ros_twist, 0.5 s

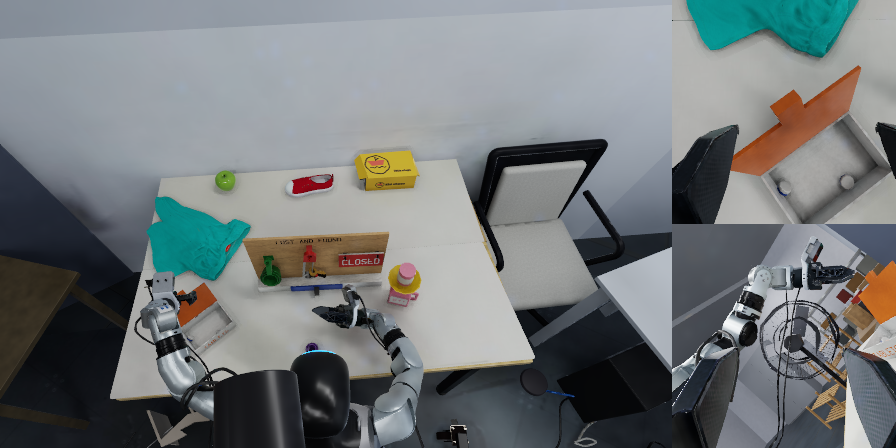R 290 11 151, 1 90 43, 52 36 -77, 60. L 350 401 180, 61 4 -79, 7 -100 1, 80. Camera -82 -23 1177, 55 -2 -84, -5 -100 -1

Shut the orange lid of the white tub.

right_twist: {linear: {x: 0.000, y: 0.000, z: 0.000}, angular: {x: 0.00, y: 0.00, z: 0.00}}
right_gripper: {position: 0.061}
left_twist: {linear: {x: 0.038, y: -0.004, z: -0.039}, angular: {x: 0.04, y: -0.29, z: 0.01}}
left_gripper: {position: 0.080}
